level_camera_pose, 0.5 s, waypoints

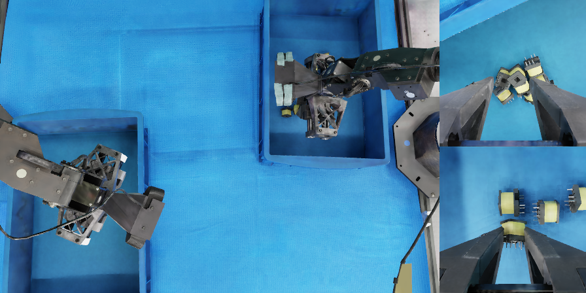R 191 764 241, -28 96 1, 3 0 100, 14. L -172 717 59, 2 100 1, -37 2 -93, 30. Camera 802, 4 98 21, 100 -4 0
R548691310472596501503500600014 L457679265502600501463502407030

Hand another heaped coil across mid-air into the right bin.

R549694310473596501501499600000 L454683263501600501462501408030
